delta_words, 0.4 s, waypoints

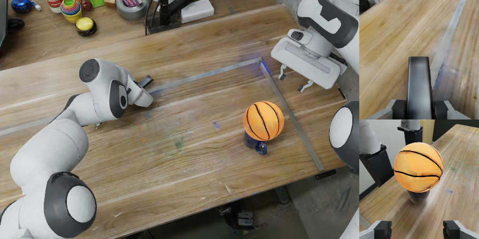R 342 810 525, -41 77 -50, -78 -1 63, 53. L -149 962 603, 35 86 36, 68 2 -73, 27. Camera 1014, 0 90 44, 100 0 0

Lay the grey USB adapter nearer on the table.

R right 0 open 1 L right 1 up 6 near 10 tipnear 1 tipright 1 close 6
